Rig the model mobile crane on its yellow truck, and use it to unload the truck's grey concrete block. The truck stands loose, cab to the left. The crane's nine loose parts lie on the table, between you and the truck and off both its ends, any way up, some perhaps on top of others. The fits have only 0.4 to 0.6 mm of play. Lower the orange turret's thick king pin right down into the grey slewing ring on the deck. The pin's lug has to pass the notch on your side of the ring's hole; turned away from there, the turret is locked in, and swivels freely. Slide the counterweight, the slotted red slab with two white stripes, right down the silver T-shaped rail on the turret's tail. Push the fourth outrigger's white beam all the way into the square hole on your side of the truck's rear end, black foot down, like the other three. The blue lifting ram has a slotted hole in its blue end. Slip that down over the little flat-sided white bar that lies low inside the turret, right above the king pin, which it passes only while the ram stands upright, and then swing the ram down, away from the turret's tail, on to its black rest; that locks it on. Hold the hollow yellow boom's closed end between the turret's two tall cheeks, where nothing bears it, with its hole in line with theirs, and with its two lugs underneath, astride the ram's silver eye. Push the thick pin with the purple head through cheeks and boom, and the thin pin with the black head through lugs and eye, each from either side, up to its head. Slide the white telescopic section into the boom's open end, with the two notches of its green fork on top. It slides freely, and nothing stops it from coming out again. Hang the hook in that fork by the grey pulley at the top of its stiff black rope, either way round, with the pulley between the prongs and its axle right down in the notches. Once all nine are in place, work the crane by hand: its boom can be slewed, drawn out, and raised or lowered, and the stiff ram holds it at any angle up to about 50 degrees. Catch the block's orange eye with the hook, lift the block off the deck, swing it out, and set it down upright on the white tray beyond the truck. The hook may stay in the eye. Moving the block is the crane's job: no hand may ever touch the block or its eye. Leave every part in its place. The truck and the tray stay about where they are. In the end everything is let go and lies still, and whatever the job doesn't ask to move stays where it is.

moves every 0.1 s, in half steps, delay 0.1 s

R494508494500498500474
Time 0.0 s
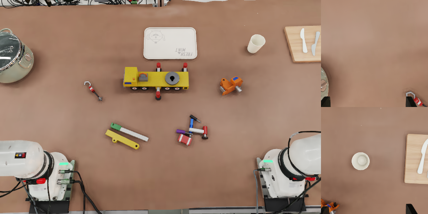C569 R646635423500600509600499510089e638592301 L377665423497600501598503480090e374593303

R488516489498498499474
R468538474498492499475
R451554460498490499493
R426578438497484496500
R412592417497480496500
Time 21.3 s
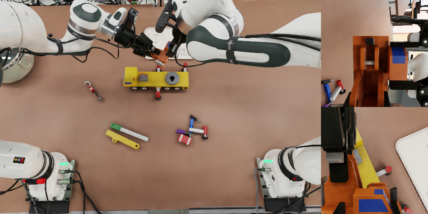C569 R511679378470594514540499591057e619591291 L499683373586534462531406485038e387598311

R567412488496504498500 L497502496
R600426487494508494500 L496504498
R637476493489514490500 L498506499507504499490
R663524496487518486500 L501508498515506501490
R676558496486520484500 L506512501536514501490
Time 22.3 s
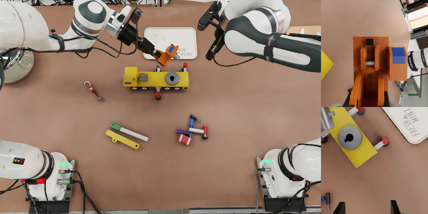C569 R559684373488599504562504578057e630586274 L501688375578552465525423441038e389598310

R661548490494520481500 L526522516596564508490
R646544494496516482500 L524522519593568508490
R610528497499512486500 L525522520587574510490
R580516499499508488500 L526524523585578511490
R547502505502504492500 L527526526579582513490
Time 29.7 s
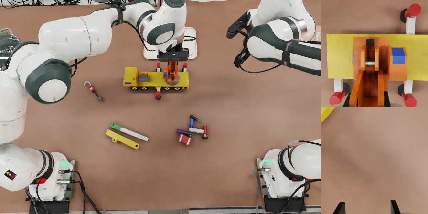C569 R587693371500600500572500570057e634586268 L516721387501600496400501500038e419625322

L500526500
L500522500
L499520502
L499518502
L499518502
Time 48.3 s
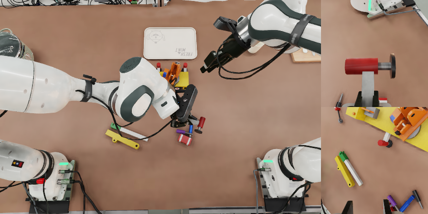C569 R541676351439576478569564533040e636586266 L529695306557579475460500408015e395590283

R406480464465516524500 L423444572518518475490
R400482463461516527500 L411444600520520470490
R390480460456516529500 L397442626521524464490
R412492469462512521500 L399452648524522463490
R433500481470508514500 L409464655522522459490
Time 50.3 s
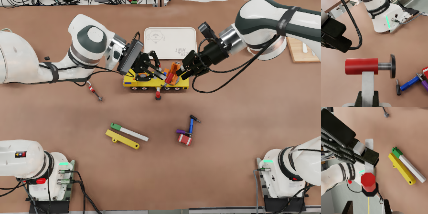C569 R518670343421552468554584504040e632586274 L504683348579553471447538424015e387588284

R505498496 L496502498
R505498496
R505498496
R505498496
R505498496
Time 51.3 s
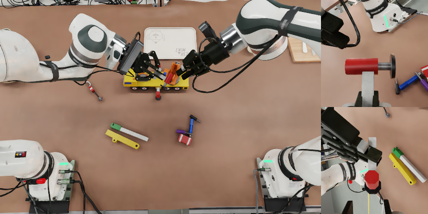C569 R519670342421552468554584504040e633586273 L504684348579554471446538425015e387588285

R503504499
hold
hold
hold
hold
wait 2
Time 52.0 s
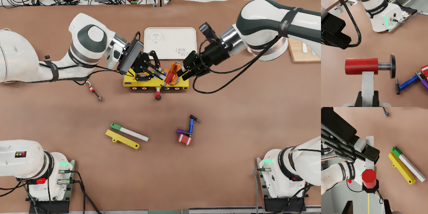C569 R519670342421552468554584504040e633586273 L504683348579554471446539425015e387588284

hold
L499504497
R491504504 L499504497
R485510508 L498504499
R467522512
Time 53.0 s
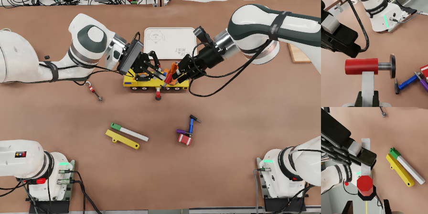C569 R513675340422554468556583504040e630586276 L504683348579554471446538425015e387588284

R444524511499500506500
R452520513501500507500
R463512514501500507500
R468510517501502507500
R471508516501502507500
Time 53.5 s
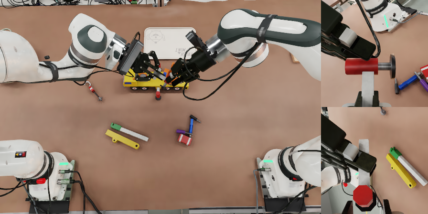C569 R509678340423554467556583503040e627587279 L504683348579554471446538425015e387588284

R471506516501502507500
R472508515501500507500
R472508515501500507500
R477508513502500505460
R483508511500500504460
R490504506501500503462
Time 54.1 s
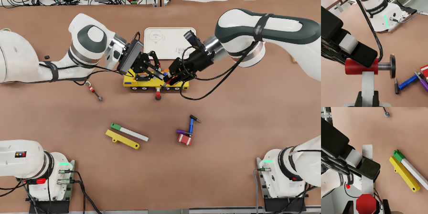C569 R506679341421552468554584503021e626587281 L503683348579554471446538425015e387588284

R496500503501500503479
R500496500500500500479 L505496498
R503496499500500500479 L506496497
R503496499 L506496497
R503496499 L506496497
R503496499 L506496497
R503496499 L506496497
R503496499 L506496497
R503496499 L506496497
R503496499 L506496497
R503496499 L506496497
R503496499 L506496497
R503496499 L506496497
R503498499 L506498497
L506498497
L506498497
L506498497
L506498497
L506498497
L506498497
L506498497498500499516
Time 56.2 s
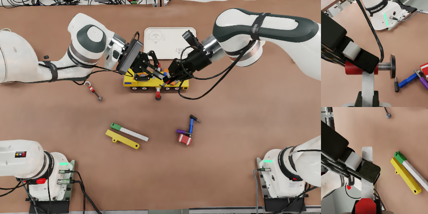C569 R505679342421552468553584504020e625588283 L503684348578555471446538425015e387588284

L506498497498500499516
L506498497498500499516
L503500499498500499508
R504500497 L493502512
R504500497 L489504517
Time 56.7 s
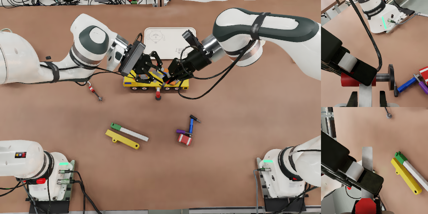C569 R505679342420551468553585504020e625588283 L505683346578555470444538426031e387588283

R504500497 L489504517
R504500497 L491504513
R504500497 L494504506
R504500497 L497504501
R504500497 L499504497
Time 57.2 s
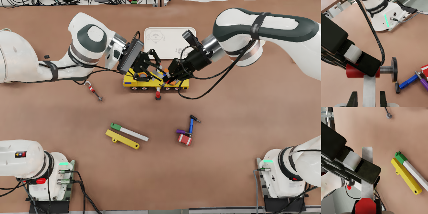C569 R505679342420551468553585504020e625588283 L503683348579555471446538425031e387588284

R504500497 L494500499
R504500497 L486494501
R504500497 L466480509
R504500497 L447466515
R504500497 L433454519
R504500497 L423448521
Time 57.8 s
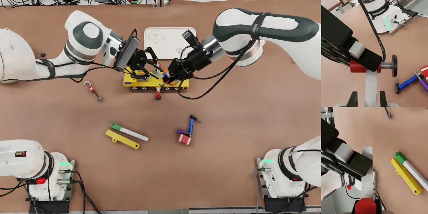C569 R505679342421551468553585503020e625588283 L499680351580552470447537423031e386587282

R508512498503502495490 L434458510506502506500
R513522498507504488490 L445472501505502507500
R527556496517510473490 L462490491505502507500
R537584495527514458490 L473502486504504509500
R551618489540520442490 L481508485504504509500
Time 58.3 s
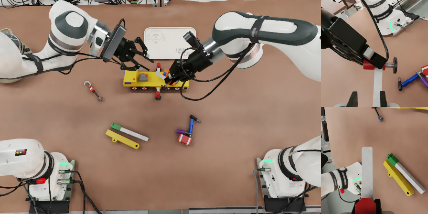C569 R509686343425561474562578505020e625587281 L492673354581551471449539423031e386586278

R560638484547524432490 L482508486502504508500
R566650483554528429490 L484506487502504508500
R564634486549524438490 L483506489502504508500
R546604486540518454490 L487504491503502506500
R530580498529514466490 L489500494
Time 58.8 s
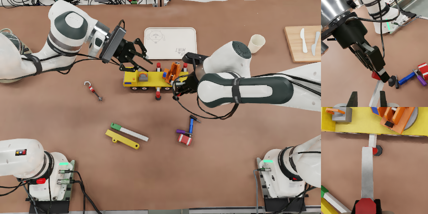C569 R521711340459591507591540510020e623587277 L491674353580553471447538425031e386586276

R520566509522512475490 L493500496
R515564510521510482490 L495500497
R507564504517508482490
R503568495517506482490
R504566497518508483490
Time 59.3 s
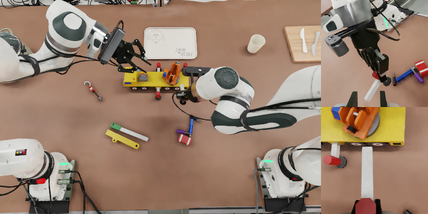C569 R528722340477594525597522507020e620588281 L489674352579555471446538425031e386586274

R508582498522510475490
R505572507521510477490
R508594506528514469490
R495598513522510475490
R484600517516506483490
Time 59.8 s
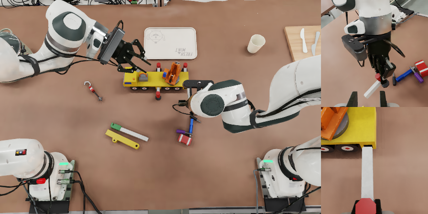C569 R536735341498590544600503499020e615591289 L489674352579555471446538425031e386586274

R472588519504500493490
R473574522
R475552518
R476532507
R474520498
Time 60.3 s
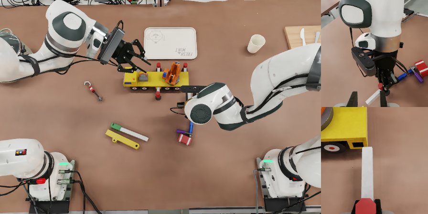C569 R536746345502589545600500497020e608597298 L489674352579555471446538425031e386586274

R476512494
R477512492
R479512493
R480514494
R486512497
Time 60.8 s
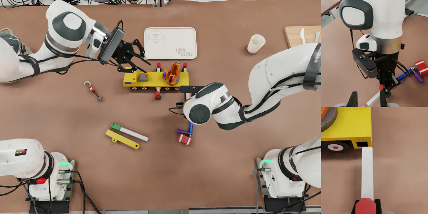C569 R534746344500589546600500498020e606597300 L489674352579555471446538425031e386586274

R493510501
R499506502 L504500502
L504498502
R504496502 L504498502
R502494501 L504498502
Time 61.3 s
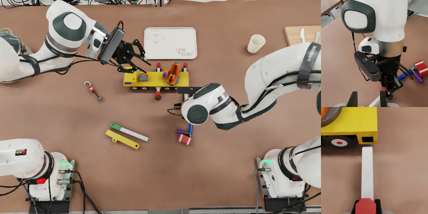C569 R533748344500589545600500499020e605599301 L489674352579554471446538425031e386586275

R502494501 L504498502
R503494499
R503496499
R503496499
R503496499
R503496499
R501496503
R502496505
R501498512
R501500516503502499490
R499500515
R497502514
R496504512
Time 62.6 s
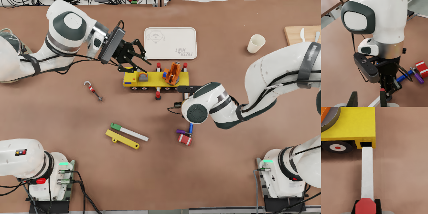C569 R533747346501589546600500498020e605599301 L490674353579554471446538425031e386586275

R495506509
R496506507
R495508504
R496508503
R496508503
R496508503
R496508503
R496508500
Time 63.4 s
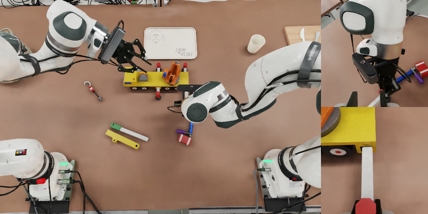C569 R533747347501588547600500498020e605599301 L490674353579554471446538425031e386586275

R496508498
R496506498
R498504499
hold
hold
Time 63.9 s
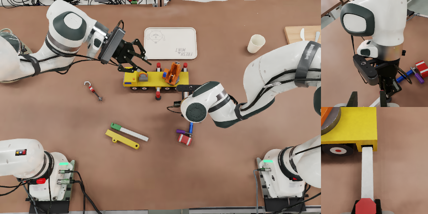C569 R533748347501589546600500498020e604600302 L490674353579554471446538425031e386586275

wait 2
R502498505
R501498512
R501498516
R500498521
R501500516
R501500512
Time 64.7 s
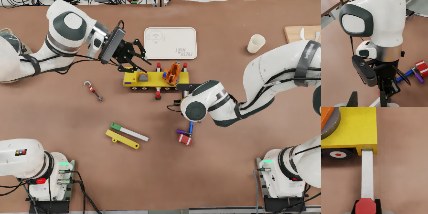C569 R533748349501589546600500497020e604600303 L490674353579554471446538425031e386586275

R502500510
R502500505
R502500505
R502500505
R500500504
R501500503
hold
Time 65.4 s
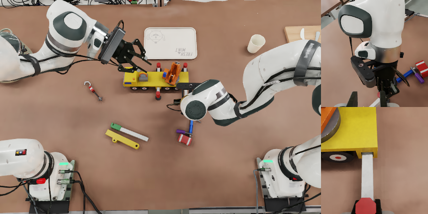C569 R533748350502588547600500497020e604600303 L490674353579554471446538425031e386586275

hold
hold
hold
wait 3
R500498496
R500498496500502500514
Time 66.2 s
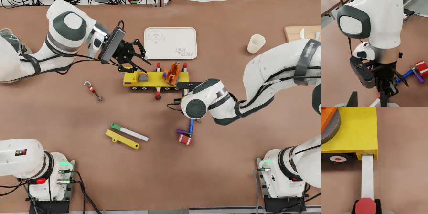C569 R533748350501589546600500498020e605600303 L490674353579554471446538425031e386586275

R500498496500502500513
R500498496500502500513
R500500496500502500506
R503500499
hold
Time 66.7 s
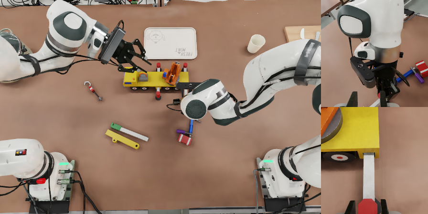C569 R532748350501589546600500498034e605600303 L490674353579554471446538425031e386586275

hold
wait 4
R502500492494500499500
R501500485487500500500
R500500470470496500500
R498500461459494501500
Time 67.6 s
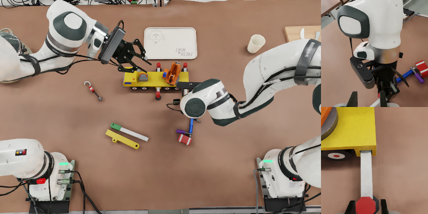C569 R533748348503591540600499495034e605600304 L490674353579554471446538425031e386586275

R501498464460492504500
R502496471469492504500
R504498480480492503500
R502498483489494503500
R500500487495494504500
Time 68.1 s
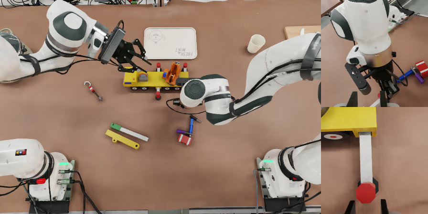C569 R533748344502598522600499496034e608600306 L490674353579554471446538425031e386586275

R498500490498494504500
R499498493499494502500
R500498496
R500498496
R501496498
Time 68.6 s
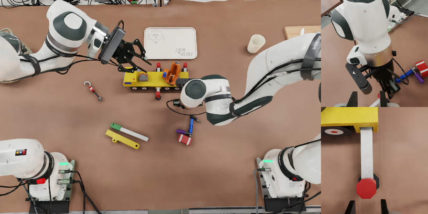C569 R532749342501598521600500498034e609600306 L490674353579554471446538425031e386586275

R503496499
R504496502
R504496502
R504496502
R502494501
R502494501
R502496501
hold
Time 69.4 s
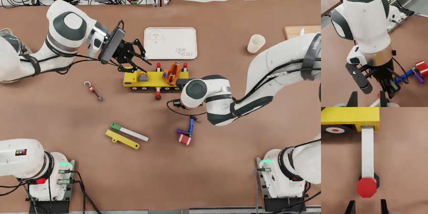C569 R532748342500598521600500499034e609599306 L490674353579554471446538425031e386586275

hold
hold
hold
hold
R500500500500500500466
R500500500500500500466
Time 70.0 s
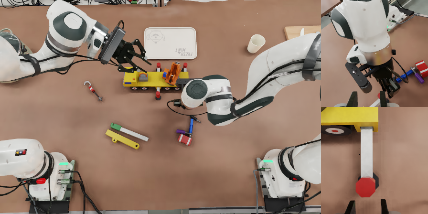C569 R533748342500598521600500499032e609599306 L490674353579554471446538425031e386586275

R500500500500500500468
R500500500500500500486
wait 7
R498500508
R496500516
R499500524
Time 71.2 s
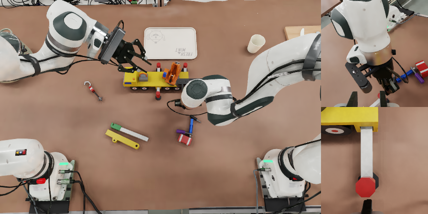C569 R533748342500598521600500499000e609599306 L490674353579554471446538425031e386586275

R498500533
R497500539
R495502540
R491502534
R491506529
